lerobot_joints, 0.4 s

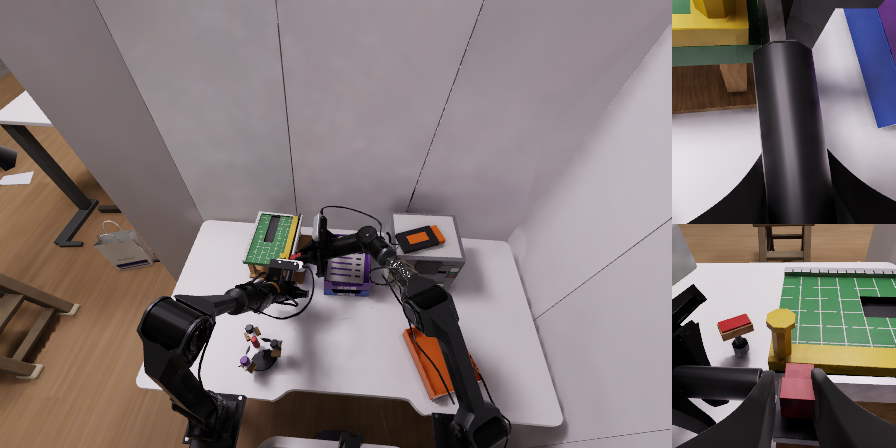R joints 31 146 -122 70 57 -97, 419 148 143, -5 91 -42, 100 6 0, 19. L joints -20 98 -37 8 -4 -23, 345 173 79, 56 -22 -80, -14 -98 17, 20. Camera -99 12 972, 62 4 -79, 8 -100 2
{"right_j1.pos": 30.6, "right_j2.pos": 146.3, "right_j3.pos": -121.7, "right_j4.pos": 69.6, "right_j5.pos": 57.3, "right_j6.pos": -97.3, "right_grip.pos": 19, "left_j1.pos": -20.5, "left_j2.pos": 97.9, "left_j3.pos": -37.4, "left_j4.pos": 8.1, "left_j5.pos": -4.0, "left_j6.pos": -23.1, "left_grip.pos": 20}

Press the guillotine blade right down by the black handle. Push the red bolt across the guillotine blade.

{"right_j1.pos": 31.3, "right_j2.pos": 147.6, "right_j3.pos": -124.3, "right_j4.pos": 69.2, "right_j5.pos": 57.2, "right_j6.pos": -96.0, "right_grip.pos": 15, "left_j1.pos": -20.5, "left_j2.pos": 97.9, "left_j3.pos": -37.4, "left_j4.pos": 8.1, "left_j5.pos": -4.0, "left_j6.pos": -23.1, "left_grip.pos": 11}
